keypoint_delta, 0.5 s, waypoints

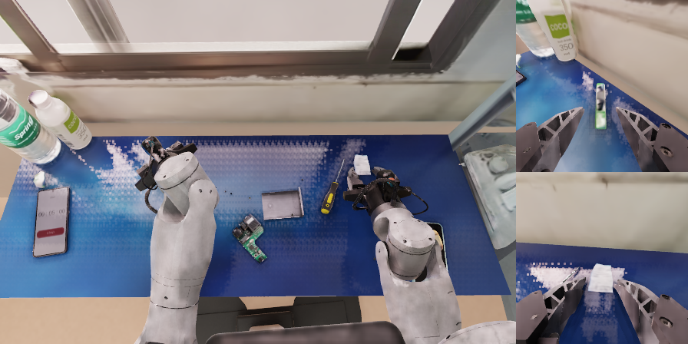R 262 783 312, -6 53 84, 100 0 7, 51. L -236 739 330, -46 71 53, 76 0 65, 51. Camera 794, 0 93 37, 100 0 0

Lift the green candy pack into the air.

R498453501496500501505500501 L497537509492498496501498500
